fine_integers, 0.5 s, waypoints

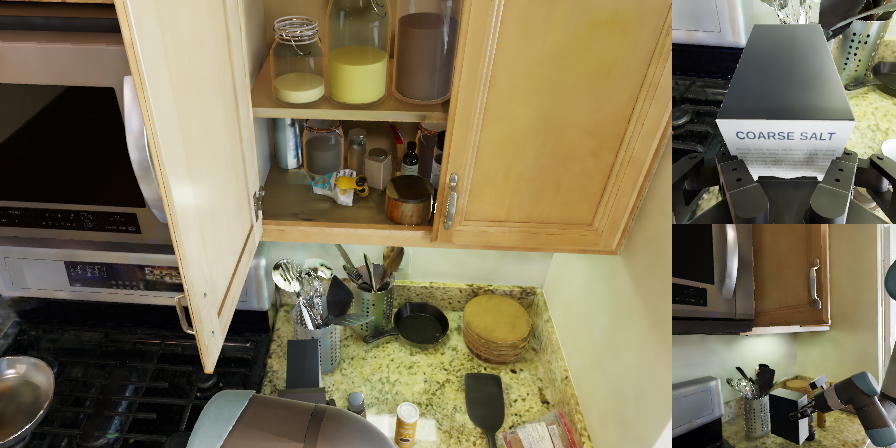R 569 121 173, 84 11 -52, 14 -99 0, 61. Camera -117 -5 1166, 80 7 -60, 8 -100 0
56941,12088,17261,-26825,-1845,-14992,6120

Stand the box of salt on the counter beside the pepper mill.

55039,12852,12307,-26832,-1777,-15073,2104
